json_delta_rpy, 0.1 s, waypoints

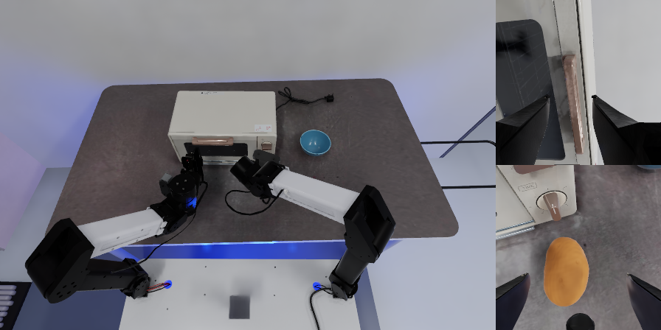R 318 -90 110, 59 -16 -79, -33 -94 -5, 84. L 357 132 193, 99 -6 -12, 11 -12 99, 36. Camera -108 -38 865, 54 1 -84, 0 -100 -2

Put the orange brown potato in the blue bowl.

{"right": {"position": {"x": -4.5, "y": 9.3, "z": -6.0}, "rotation": {"roll": -1.2, "pitch": 1.7, "yaw": -1.5}, "grip": 0.95}, "left": {"position": {"x": -0.2, "y": -4.6, "z": -1.5}, "rotation": {"roll": -3.4, "pitch": 0.4, "yaw": 1.4}, "grip": 0.38}}
